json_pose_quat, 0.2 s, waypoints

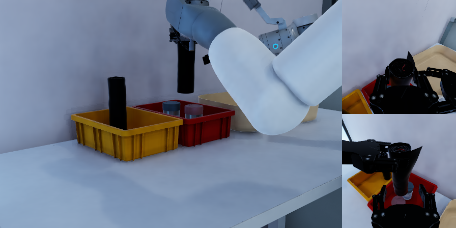R 620 20 212, 73 63 -27, 65 -76 -1, 72. L 660 62 263, 76 -61 -22, -63 -78 0, 47. Camera -151 797 290, 75 -63 -20, -64 -77 0
{"right": {"position": [0.620, 0.020, 0.212], "rotation": [0.215, -0.749, -0.275, -0.563], "gripper": 0.072}, "left": {"position": [0.660, 0.062, 0.263], "rotation": [0.208, 0.738, -0.259, 0.587], "gripper": 0.047}}

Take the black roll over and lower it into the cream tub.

{"right": {"position": [0.635, 0.033, 0.214], "rotation": [0.211, -0.748, -0.274, -0.566]}, "left": {"gripper": 0.002}}
